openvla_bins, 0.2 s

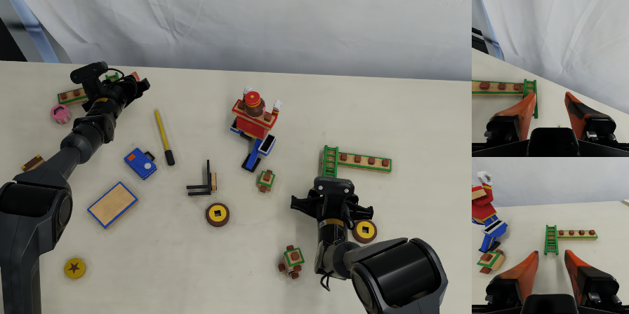R 204 65 1007, 13 -53 83, 99 13 -8, 50. L -266 -178 1104, 6 -56 83, 92 -28 -26, 54. Camera 989, 0 -46 -89

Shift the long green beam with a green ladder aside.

128 128 128 128 128 128 126 131 137 132 108 123 136 126
